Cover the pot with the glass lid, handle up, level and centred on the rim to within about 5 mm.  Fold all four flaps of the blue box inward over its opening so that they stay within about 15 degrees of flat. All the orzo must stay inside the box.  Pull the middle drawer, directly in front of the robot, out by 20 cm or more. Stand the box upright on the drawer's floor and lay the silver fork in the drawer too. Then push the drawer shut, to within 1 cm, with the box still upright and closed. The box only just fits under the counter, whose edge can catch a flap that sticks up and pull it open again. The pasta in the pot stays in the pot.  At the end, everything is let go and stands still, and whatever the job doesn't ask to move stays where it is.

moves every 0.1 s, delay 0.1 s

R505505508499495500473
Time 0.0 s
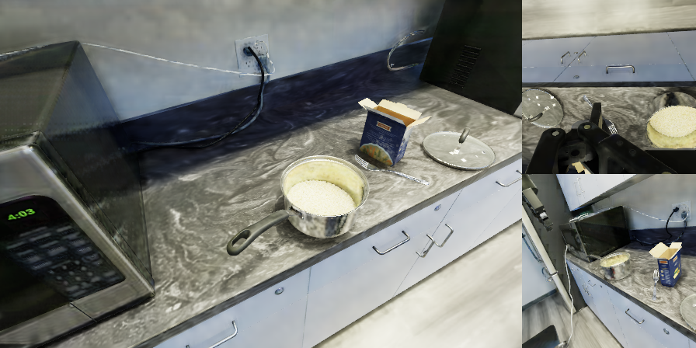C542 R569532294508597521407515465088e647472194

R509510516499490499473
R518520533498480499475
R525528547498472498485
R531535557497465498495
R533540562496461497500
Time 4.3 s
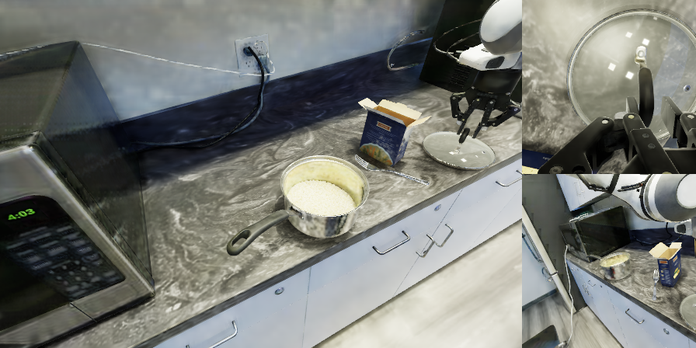C542 R624601386500600497578498437017e623485279

R500503504502500500481
R501502504502500500486
R501502504502500500486
R501502504502500500486
R501492502
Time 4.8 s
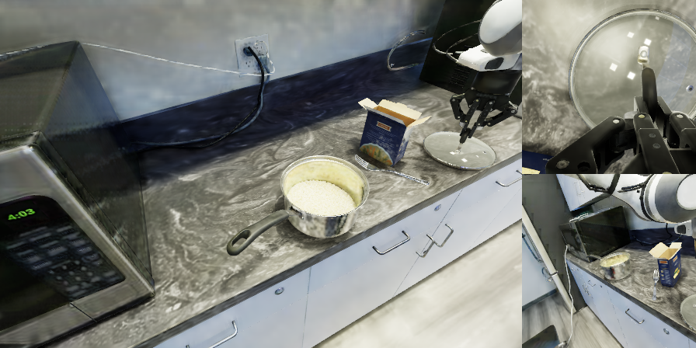C542 R624601387500600498578499437014e623485279

R502481500
R500457495500501500490
R499433491500502500490
R493410483500504499490
R489397476499506499490
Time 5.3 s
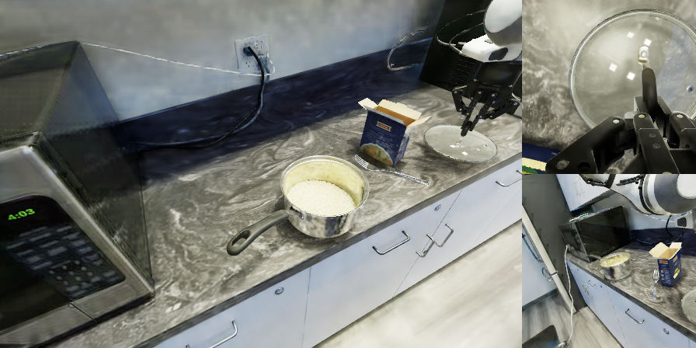C542 R624591388499600500578501437014e624482275

R475398467498507499490
R463405462498507498490
R448423457498508498490
R438439455498508497490
R430459454498508497490
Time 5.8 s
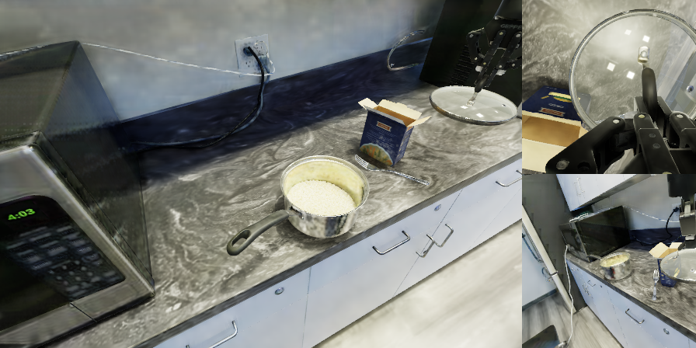C542 R604558378497600501573503432014e626473262

R427473454498508496490
R426484455498508496490
R427490455498507496490
R429494456498507496490
R431495457499508496490
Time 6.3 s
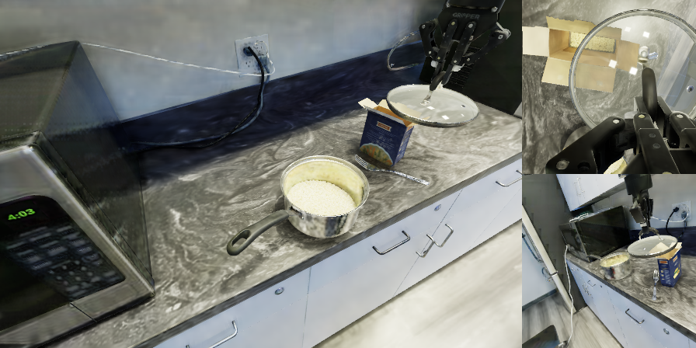C542 R574555366497600500570502429014e622471256

R432499459499508496490
R433503462500508496490
R434512466500508496490
R435519471501508496490
R440527477502508496490
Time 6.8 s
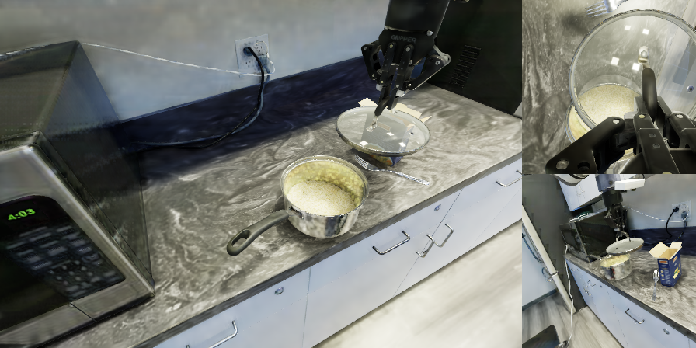C542 R542560349497600497565500424014e615472256

R444532482502507496490
R458528489502506497490
R470522495502506497490
R486510502503505497490
R495499505503504497490
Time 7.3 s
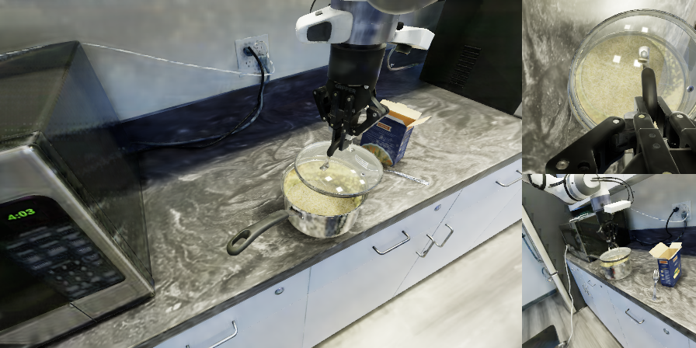C542 R527572343498600496563498422014e608476258

R501492506503503497490
R502489506503503498490
R502490505503503498490
R503491504503503497490
R503492502502502498490
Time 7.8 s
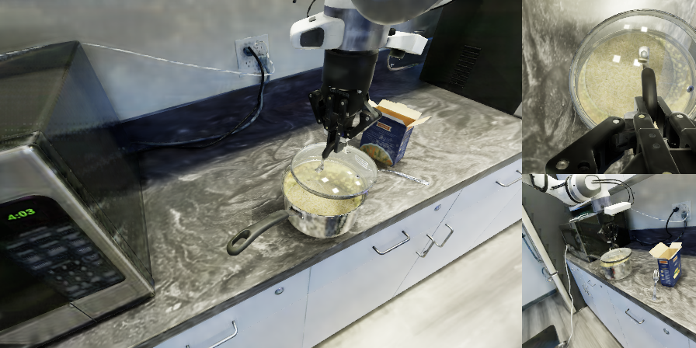C542 R527572344499600498561499421014e607476259

R503494500
R503496498
R504498497
R504498497
R504498497
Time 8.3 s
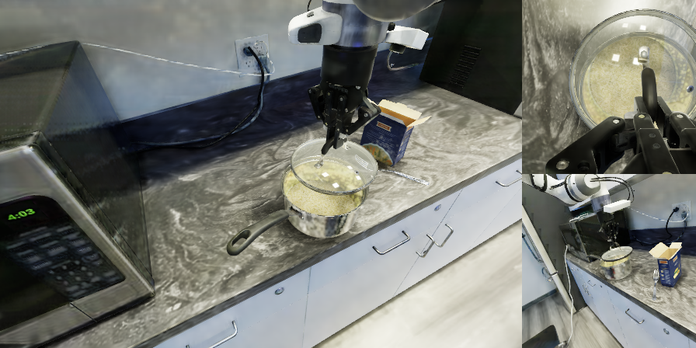C542 R527571345500600499560500420014e607476259

R503499498
hold
hold
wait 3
R495506494502500497490
R489510490504500495490
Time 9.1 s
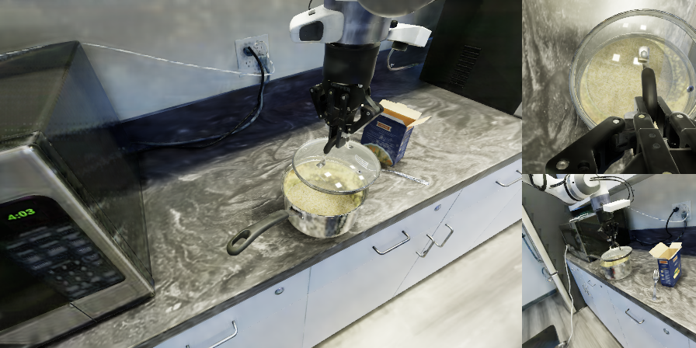C542 R527570344501600499560499420014e606476258

R485515486505500493490
R481519486505500493490
R484521491504501495490
R489523498503501497490
R493520503
